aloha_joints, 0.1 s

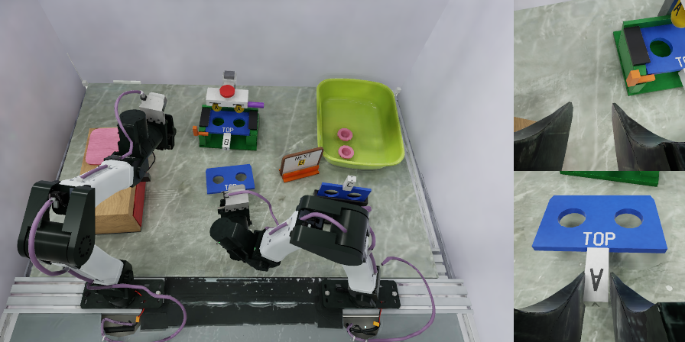R joints 74 114 43 44 61 24, 249 35 53, 96 16 -22, 17 -99 1, 22. L joints -9 88 44 22 5 2, 435 228 143, 91 -21 -37, -23 -97 0, 41. Camera -178 0 946, 51 -3 -86, -1 -100 4
[-0.154, 1.529, 0.761, 0.392, 0.079, 0.027, 0.45, 1.291, 1.996, 0.742, 0.765, 1.070, 0.417, 0.25]

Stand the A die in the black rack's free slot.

[-0.155, 1.525, 0.769, 0.391, 0.063, 0.029, 0.45, 1.283, 1.790, 0.815, 0.414, 1.065, 0.498, 0.00]
